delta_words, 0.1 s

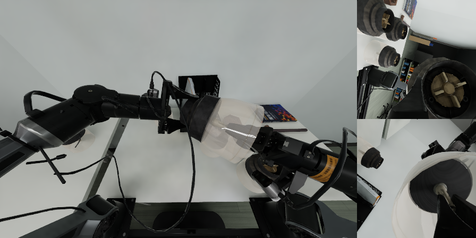R 118 193 141, -84 0 54, -31 -81 -49, 13. L 23 191 207, 95 27 15, 22 -93 29, 74. Camera 539, -2 73 68, 100 3 0

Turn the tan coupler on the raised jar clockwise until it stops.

R right 1 up 2 away 1 tipaway 30 cw 1 tipright 19 close 13 L near 2 tipnear 1 close 17
